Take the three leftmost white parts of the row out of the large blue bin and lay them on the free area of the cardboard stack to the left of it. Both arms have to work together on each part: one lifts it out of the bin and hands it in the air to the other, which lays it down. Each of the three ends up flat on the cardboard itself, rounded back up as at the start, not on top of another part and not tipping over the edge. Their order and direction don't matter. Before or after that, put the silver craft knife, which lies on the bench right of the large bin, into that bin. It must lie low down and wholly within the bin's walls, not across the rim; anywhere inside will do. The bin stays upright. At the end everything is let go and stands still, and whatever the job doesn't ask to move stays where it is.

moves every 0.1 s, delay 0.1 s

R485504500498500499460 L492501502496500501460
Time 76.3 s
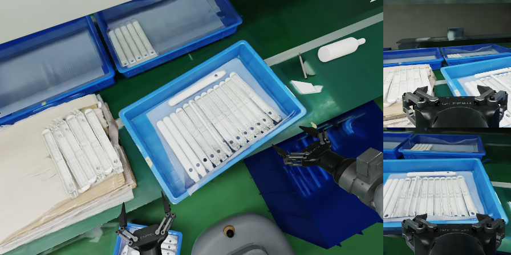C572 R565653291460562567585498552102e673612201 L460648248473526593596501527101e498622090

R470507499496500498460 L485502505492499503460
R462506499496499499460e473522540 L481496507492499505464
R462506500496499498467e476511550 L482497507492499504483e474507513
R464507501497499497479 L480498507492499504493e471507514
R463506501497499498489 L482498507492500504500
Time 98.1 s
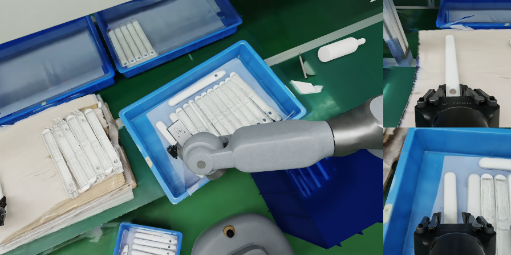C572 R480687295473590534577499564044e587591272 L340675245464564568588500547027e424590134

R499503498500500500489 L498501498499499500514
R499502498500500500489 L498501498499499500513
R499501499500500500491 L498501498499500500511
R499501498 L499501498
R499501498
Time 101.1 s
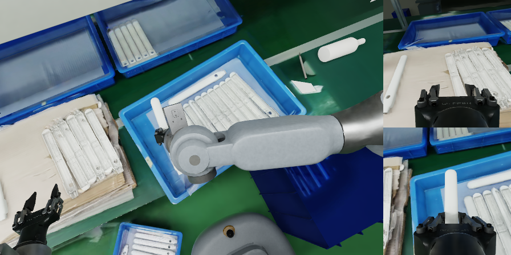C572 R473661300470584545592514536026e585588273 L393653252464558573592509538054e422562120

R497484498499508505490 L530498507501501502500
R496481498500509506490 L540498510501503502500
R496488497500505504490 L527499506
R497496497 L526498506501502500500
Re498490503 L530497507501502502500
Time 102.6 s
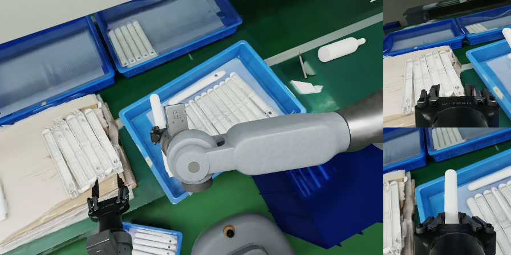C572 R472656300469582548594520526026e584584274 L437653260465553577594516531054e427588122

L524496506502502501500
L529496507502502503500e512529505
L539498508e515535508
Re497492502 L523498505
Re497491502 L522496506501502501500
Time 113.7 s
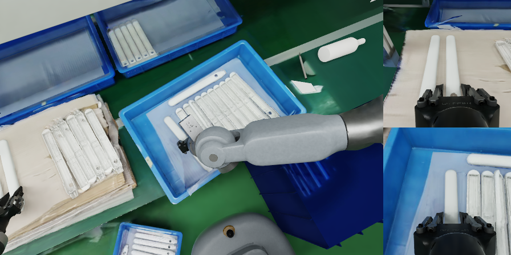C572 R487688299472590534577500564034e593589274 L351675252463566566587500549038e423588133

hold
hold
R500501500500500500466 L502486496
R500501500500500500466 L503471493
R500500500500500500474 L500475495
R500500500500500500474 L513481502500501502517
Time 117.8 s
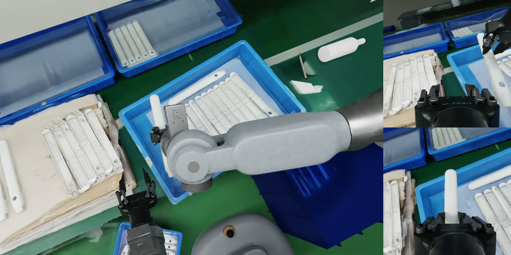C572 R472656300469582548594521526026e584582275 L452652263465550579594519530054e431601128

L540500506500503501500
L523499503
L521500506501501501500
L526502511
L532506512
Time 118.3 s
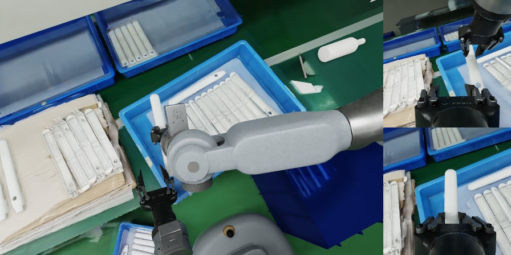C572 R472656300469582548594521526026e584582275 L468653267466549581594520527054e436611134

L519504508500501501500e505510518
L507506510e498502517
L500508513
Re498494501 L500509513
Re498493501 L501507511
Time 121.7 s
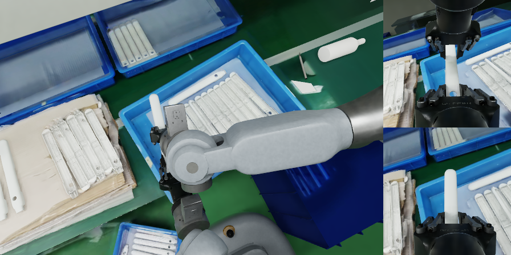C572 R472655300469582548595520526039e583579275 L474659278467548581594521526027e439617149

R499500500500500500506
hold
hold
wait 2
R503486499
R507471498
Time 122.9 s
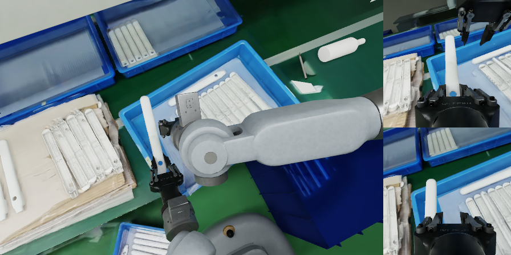C572 R482649303471583548595519524034e592575278 L464659276466549580594519529027e434610146

R520501508 L479500495499499498490
R527501510500501499500 L473501493499499497490
R536503517 L462499493500497498490
R521501509 L479501495500498498490
R521502509500501499500e518492502 L477501495499498498490
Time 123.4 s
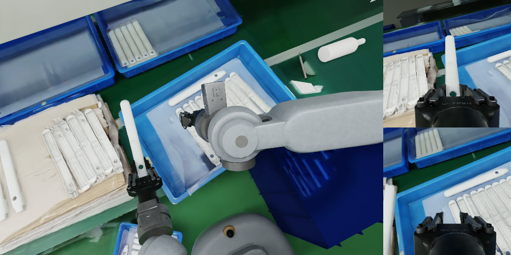C572 R495650309473584548596518522034e605574279 L450659273465551578593517531027e429601139

R527501511e523491501 L472502494499498496490
R535502517500501498500 L461499493500497498490
R522501509 L477501495e498491489
R521501508 L477501494499498498490e498492490
R527502511500501499500 L472502493499498497490
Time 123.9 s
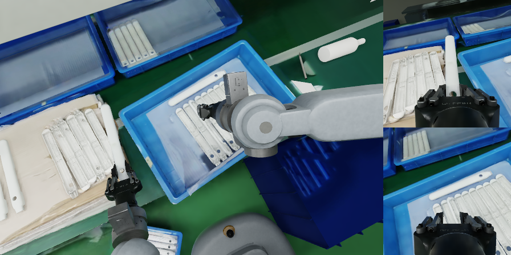C572 R507650313475584548596516522034e615571279 L439660271466554577594512533027e426594134

R536503516 L461500492499497498490
R521501509 L476501495
R522501509500501499500 L476500496500498498490
R527501512 L472501494500498497490
R535502516500501499500 L460500491499497498490
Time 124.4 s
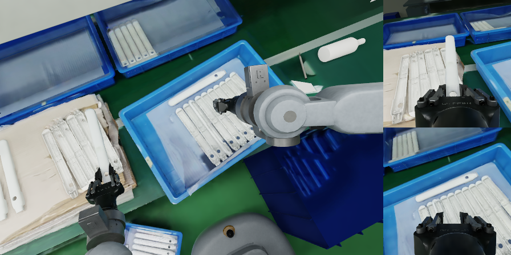C572 R521652319478585548597514520034e626570277 L423660268465556575593509536027e424587130

R522501510 L476500495
R521501509500501499500e517505494 L475500495500497498490
R527501512e522505492 L471501494500497497490
R535503515500502499500 L460499492500497498490
R522502509 L475500495
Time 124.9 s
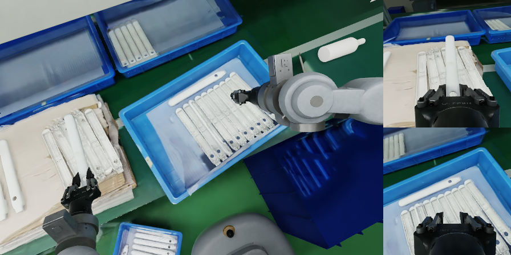C572 R536652326480585548598512518034e637570273 L408661265465559573592505539027e423581127

R520502508500501499500 L474500495500498499490e501497496
R527503511 L471501494499498497490
R536503516500501498500 L461500491499496497490
R523501511 L473499494500497499490
R521501511e514504492 L474499496500498499490
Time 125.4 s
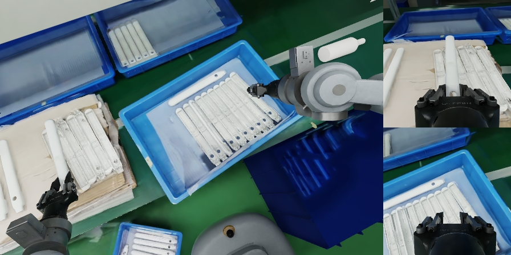C572 R548654331483586548598510516034e646569269 L394661262464561571590504543027e422578125

R528502513500501499500e518505489 L471501495500498497490
R537503516500503498500 L460500492500496497490
R522502510 L473499495500497499490
R522502510 L474503495
R528503512500501499500 L471508495500499499490
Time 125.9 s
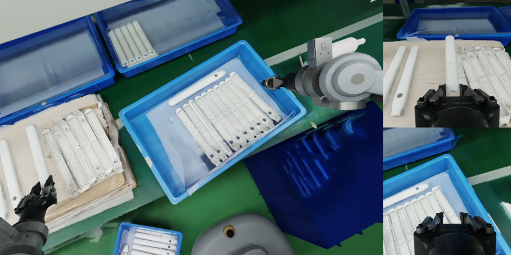C572 R560654336484586548598509516034e653569265 L382662260465562570590501544027e422578126

R538504517500502498500 L463511492500498498490
R523502511 L476507495
R524502511500502499500 L477512495
R528502513 L476518496
R537503517500502498500 L469522492
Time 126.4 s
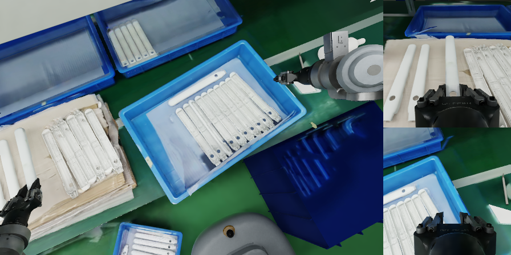C572 R574656342486587548599508514034e659568261 L368669258466563569589499545027e422581128

R525502511 L477512495e503514506
R522504512 L490503498e502508502
R526508515500501499500
R536511518500503497500 L501500502
R523508510 L501500502
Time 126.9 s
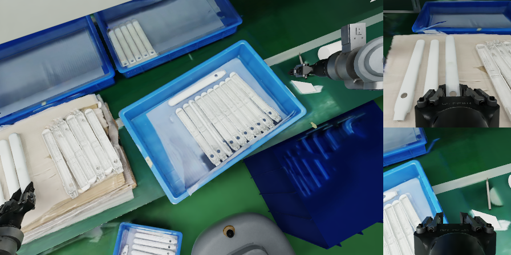C572 R588658349490587549599505512034e663567258 L362672256464563569589500546027e423585129

R521511510 L501500502
R524516514500501499500
R533521516499503498500
R522514510
R519515510500501498500
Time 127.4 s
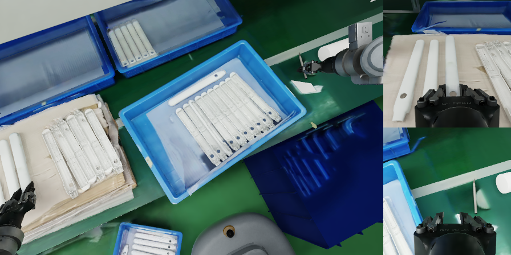C572 R599665354493587548600503509034e663568257 L363672256465563569589499546027e423585129

R521520513
R525524514499501498500
R519517510
R514513509500501498500
R513513508
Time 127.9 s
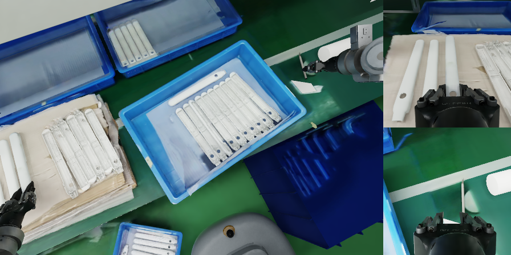C572 R607672360495587548600501509034e662570258 L363672256465563569589499546027e423586129

R513513507
R511511505
R508509504500501499500e495496504
R507507504e495495505
R506504505
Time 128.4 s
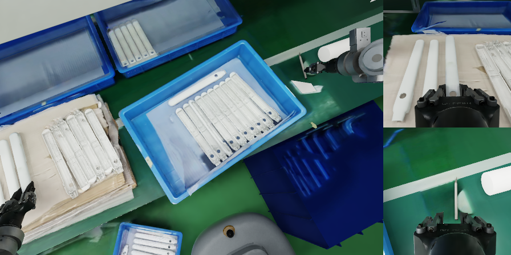C572 R612678362496588548600500508034e660571259 L363672256465563569589499546027e423586129

R506503505
R506505504
R505505503
R504504502
R502502501
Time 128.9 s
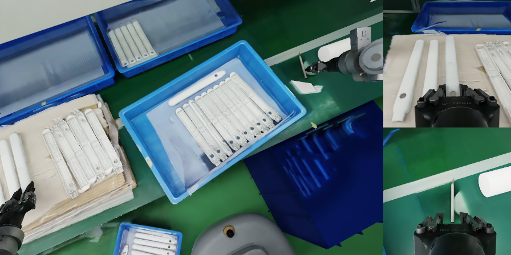C572 R614679364496588548600500507034e659570260 L363672256465563569589499546027e423586129

Re497496503
Re497496503
hold
hold
hold
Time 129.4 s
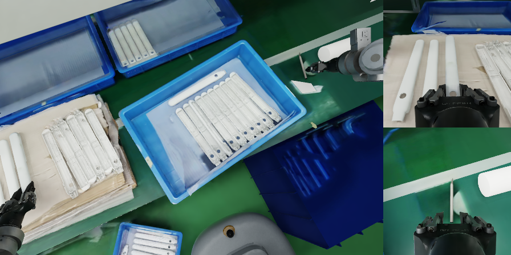C572 R614679364496588548600500508034e659569261 L363672256465563569589499546027e423586129

hold
hold
hold
hold
hold
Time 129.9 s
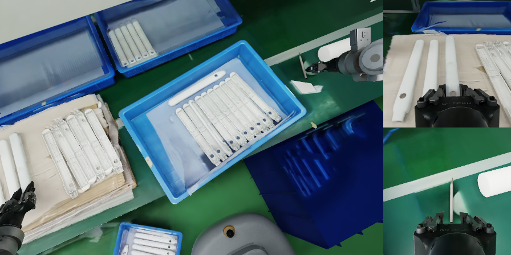C572 R615680364496588548600500508034e658570262 L363672256465563569589499546027e423586130

hold
R499508511500501500486 L501504500498499499490
R499516521500501500486 L501507500496498499490
R501521525500502499490 L500507501497498500490
R504522526 L499506500
R504520515 L498505498500500500514
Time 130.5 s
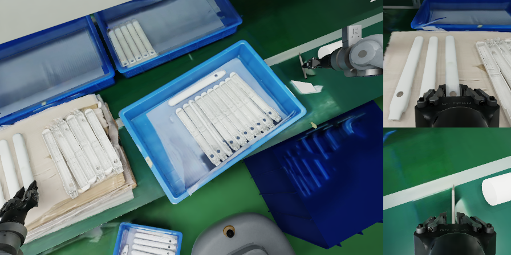C572 R613686374496587549600501506021e651573266 L363674257464566566588500548027e423587131

R506519504 L498502498500500500513
R505514499 L499501498499500500510
R503510498
R501505499 L501486496
R502505497e496496503 L503471492
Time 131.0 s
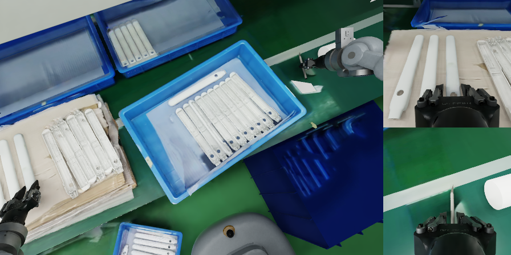C572 R614690376497587549600500505020e646577268 L364673256465566566588499548038e423585130

R502505496e496495503 L501476494
R502505496499499499493 L505479493
R502505496499500499493 L509476486
R503505496498500499494 L503477490
R504505496 L505477492
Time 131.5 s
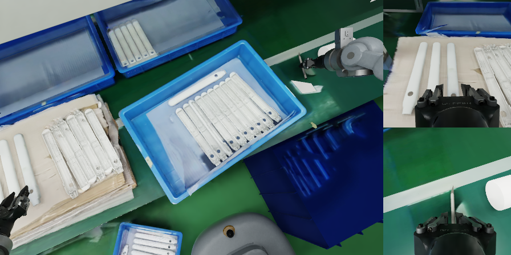C572 R613691376497587549600501506014e645575269 L364660252464565566588500548038e422574124

R504505496 L509476486
R504505496 L504479489
R504505496499500499487 L503492498
R504505496499500499487 L503502499
R504504496499500499493
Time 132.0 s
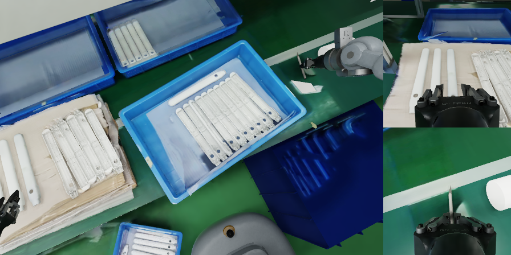C572 R613691376496587549600501506007e645575269 L366653248464566567588500547038e422565121

R504504497499500499494
R503504497499500499494
R501489496
R499474496
R493462499
R480460501503496500494
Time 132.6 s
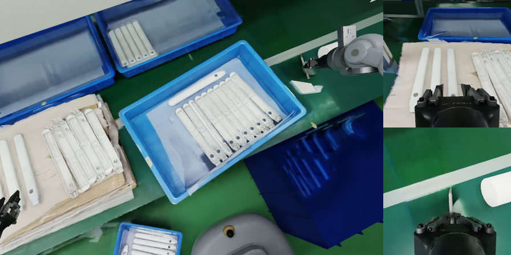C572 R614684374499588547600498505007e647571268 L367653248464566566588500547038e422565121

R473464498503492499494
R470467496502491499494
R471468496503491499494e502479501
R470469496503491498494e500479502
R469470495502492498494
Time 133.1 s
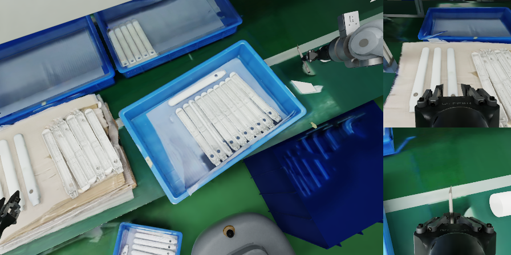C572 R602670371496587549598494519007e650563268 L367653248464566566588500547038e422565121

R479480498502495500494
R476485496502494500494
R470484492502492498494
R463481491503491498494e491485505
R460486489503491498494e488486506
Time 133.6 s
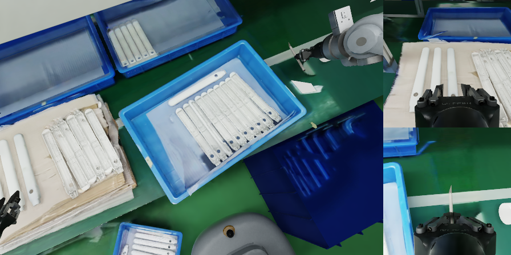C572 R589663368493586550594489531007e649559269 L367653248464566566588500547038e422565121

R462493488503492498494
R461496487502491498494
R475495492502494499494
R475495493502495500494
R470495491502494499494e485491506
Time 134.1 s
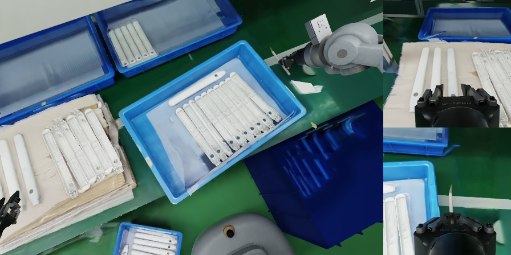C572 R576662362491585551590484541007e643556272 L367653248464566566588500547038e422565121

R461496486502491498494e480489508
R474495492502494499494
R477501494502495499494
R473507492503494499494
R467510488502493499494
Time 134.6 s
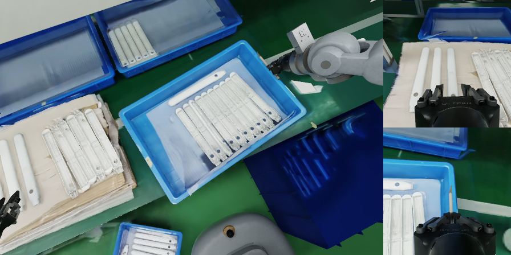C572 R562664357488584552584480551007e636554274 L367653248464566566588500547038e422565121

R480506492501495499494e484496505
R490508499e488497504
R495511502
R495512501
R495510500
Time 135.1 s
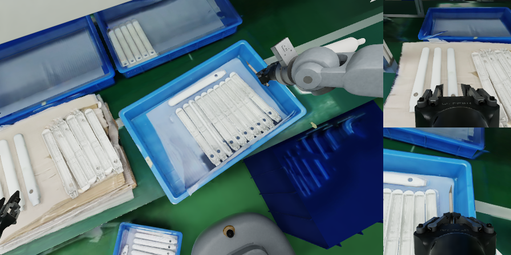C572 R557671355488584552581478554007e630556277 L367653248464566566588500547038e422565121

R495507502
R495505502
R496504502
R495504502
R495504502e493498502
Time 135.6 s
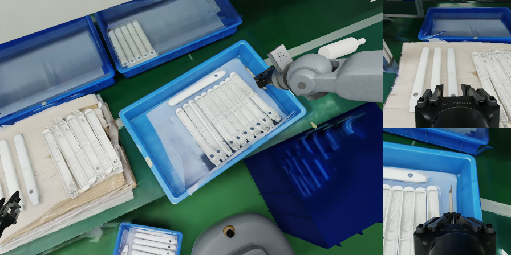C572 R557676354488584552581478554007e628558277 L367653248464566566588500547038e422565121

R495503502e493498502
R496499502
R496496503
R496496503
R496496503
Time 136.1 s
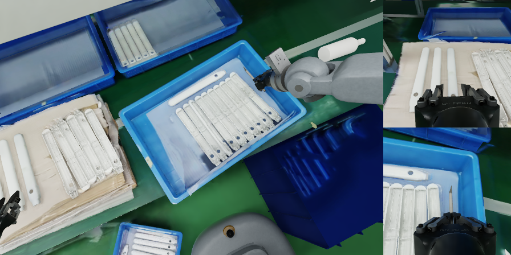C572 R556678354488584552581478554007e627559278 L367653248464566566588500547038e422565121

R496496502
R497496501
R497497501
R498498501
hold
hold
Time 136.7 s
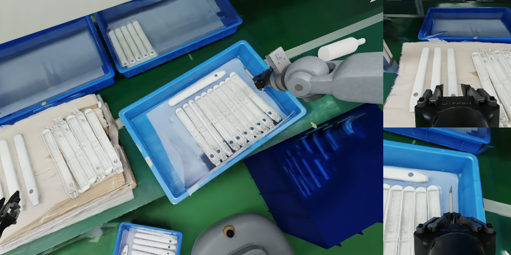C572 R556677355487584553581479554007e626559278 L367653248464566566588500547038e422565121

hold
R501514500
R502529501
R505528499
R506517499
R503505502500500500516
R501503500500500500516
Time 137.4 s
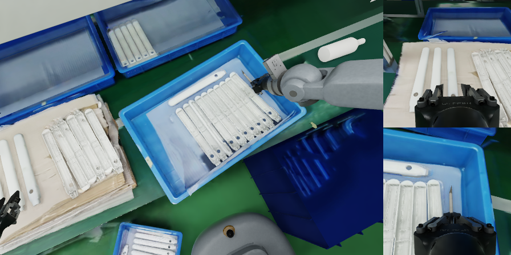C572 R556685355486584553581479554008e624563278 L367653248464566566588500547038e422565121

R502502500500500499513
R502502499
R502502500
R503502500
R502502500
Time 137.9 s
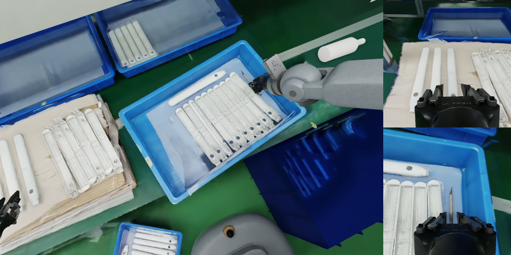C572 R556685355486584553581479554021e625562278 L367653248464566566588500547038e422565121

R500480497
R497457494
R495444491e526475494
R497445486e529476491
R502450479
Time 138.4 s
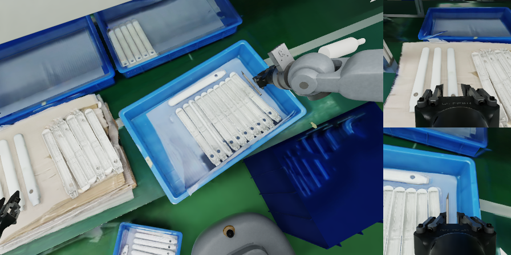C572 R557667352488584553581478554021e632555276 L367653248464566566588500547038e422565121

R504450476
R501470484
R498489494
R499500498
hold
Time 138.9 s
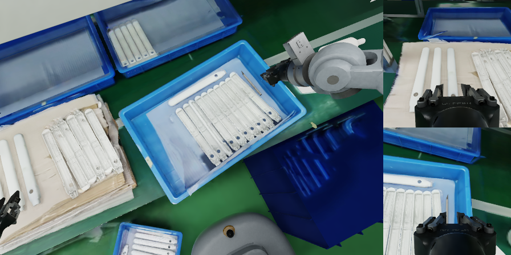C572 R557655346487584553581478554021e639548273 L367653248464566566588500547038e422565121

hold
hold
hold
hold
hold
